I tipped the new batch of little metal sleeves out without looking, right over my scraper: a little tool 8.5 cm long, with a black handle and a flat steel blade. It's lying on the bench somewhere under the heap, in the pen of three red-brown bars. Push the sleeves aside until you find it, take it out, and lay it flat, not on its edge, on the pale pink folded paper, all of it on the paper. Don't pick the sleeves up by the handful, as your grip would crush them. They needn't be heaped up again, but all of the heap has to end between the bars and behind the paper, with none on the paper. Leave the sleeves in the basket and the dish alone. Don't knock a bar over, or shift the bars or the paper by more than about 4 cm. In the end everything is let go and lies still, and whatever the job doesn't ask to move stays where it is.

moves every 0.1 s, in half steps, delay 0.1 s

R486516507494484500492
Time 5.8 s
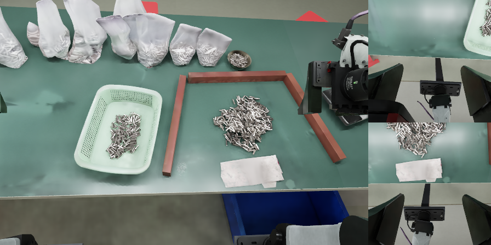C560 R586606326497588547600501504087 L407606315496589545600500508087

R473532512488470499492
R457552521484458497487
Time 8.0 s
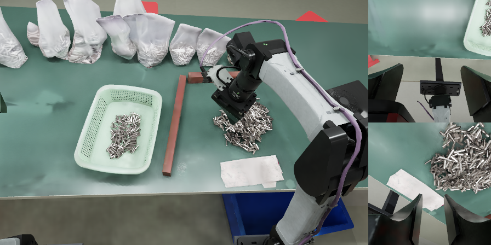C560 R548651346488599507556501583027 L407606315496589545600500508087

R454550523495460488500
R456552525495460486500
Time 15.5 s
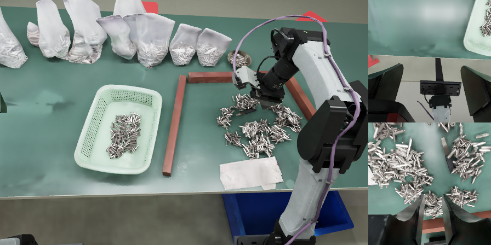C560 R575657363480598498492500600026 L407606315496589545600500508087

R477558517508452466500
R481568521510456471500
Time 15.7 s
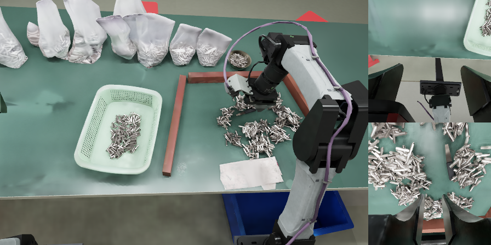C560 R572661363487599496481502598026 L407606315496589545600500508087

R485576521512462475500
R495558522511472481500
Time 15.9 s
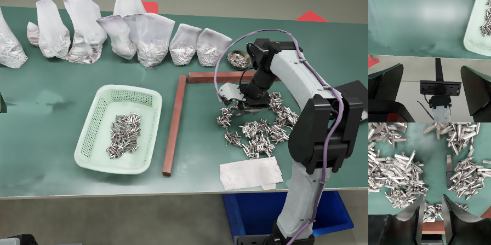C560 R570666363491600495474502597026 L407606315496589545600500508087

R500554524511482487500
R502548528511488491500
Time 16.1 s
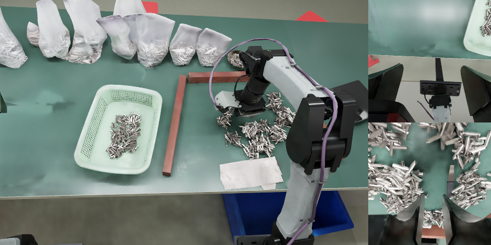C560 R569671363495600497468502595026 L407606315496589545600500508087

R501554520509492493500
R501544514505492492500
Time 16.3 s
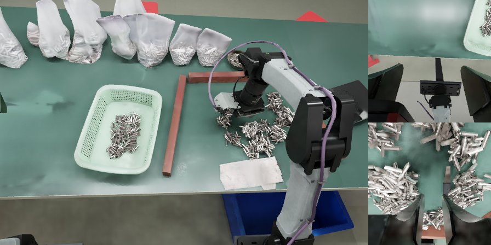C560 R569673364496600499468500595026 L407606315496589545600500508087

R499540510502492494500
R499536510502492494500
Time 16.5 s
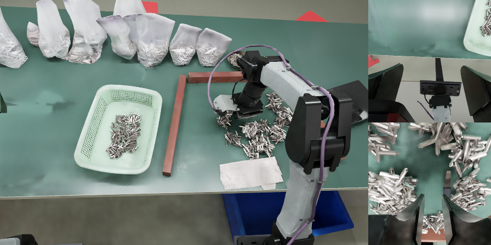C560 R570675364496600499468500595026 L407606315496589545600500508087

R498534506502492494500
R498530504500492494500
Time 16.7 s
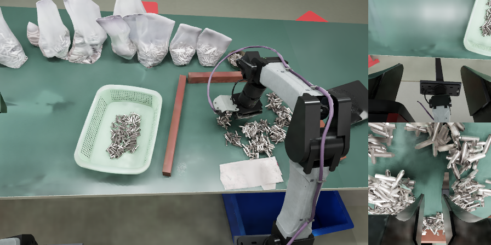C560 R570676365496600500468499595026 L407606315496589545600500508087

R497524512500492494500
R497520518500494494500
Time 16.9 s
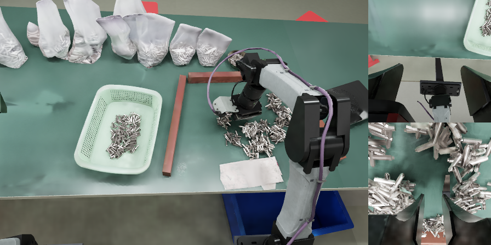C560 R570677365496600500468499595026 L407606315496589545600500508087

R497518522500494494500
R496510528502494494500
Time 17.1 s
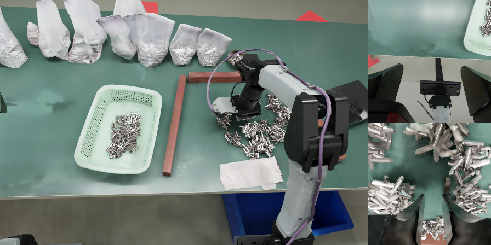C560 R570679365496600499468500595026 L407606315496589545600500508087

R496504530502494494500
R496504526500494494500
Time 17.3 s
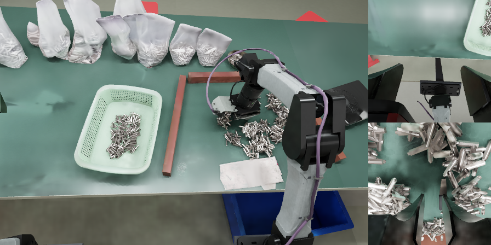C560 R569679368496600501468498595026 L407606315496589545600500508087

R497506516498494494500
R500508502496494494500
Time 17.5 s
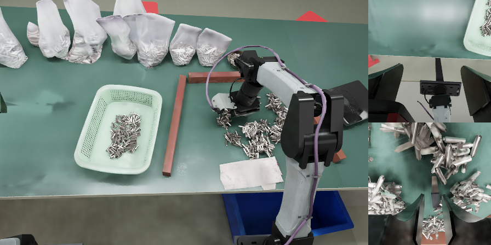C560 R569679370496600502468497595026 L407606315496589545600500508087

R500508494494494494500
R500508494494494494500
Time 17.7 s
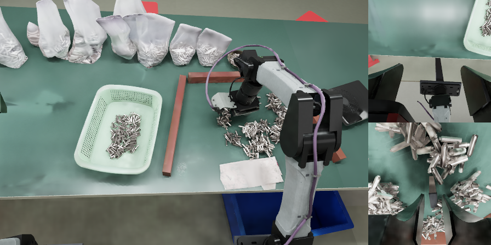C560 R569679370496600502468497595026 L407606315496589545600500508087

R500508494494494494500
R500508494494494494500
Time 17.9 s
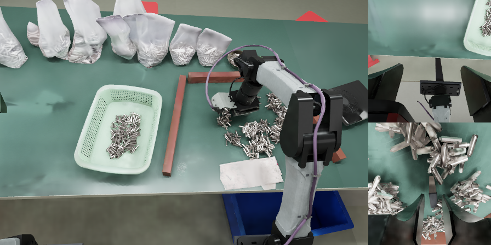C560 R569679370497600502467497595026 L407606315496589545600500508087

R500506496496494496500
R498504498496494496500
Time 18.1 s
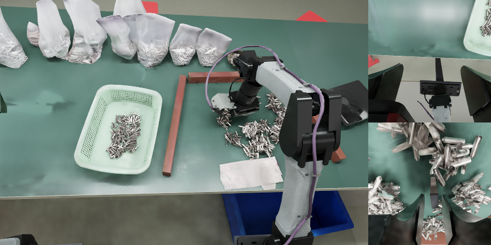C560 R569680369498600500466499594026 L407606315496589545600500508087

hold
hold
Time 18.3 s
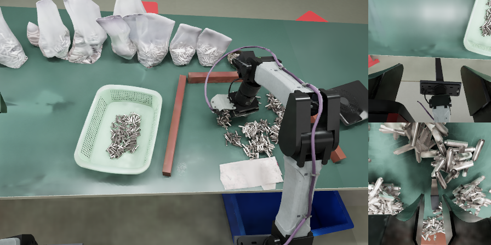C560 R569680370499600500465500594026 L407606315496589545600500508087

hold
hold
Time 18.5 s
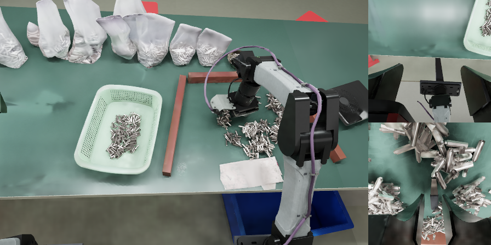C560 R569680369499600499464500593026 L407606315496589545600500508087

hold
R502506502
R504510504
R504514506
